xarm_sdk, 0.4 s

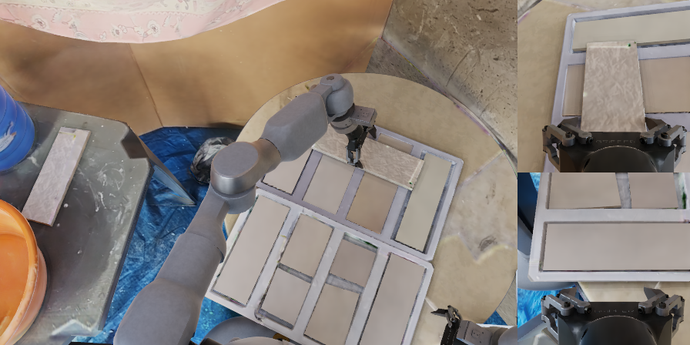R 272 -293 102, 1 34 -94, 100 -1 1, 102. L 691 -8 76, 10 -51 -86, -99 1 -12, 102. Camera 73 68 1261, 33 15 -93, 42 -91 0
right.set_servo_cartesian([272.0, -292.8, 101.7, 179.6, -20.0, 89.6])
right.set_gripper_position(850)
left.set_servo_cartesian([690.7, -8.0, 76.1, -172.0, -30.2, -94.7])
left.set_gripper_position(850)

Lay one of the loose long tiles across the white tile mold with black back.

right.set_servo_cartesian([272.2, -293.0, 101.5, 179.6, -20.0, 89.7])
left.set_servo_cartesian([723.6, -4.3, 82.3, -163.4, -29.1, -98.7])
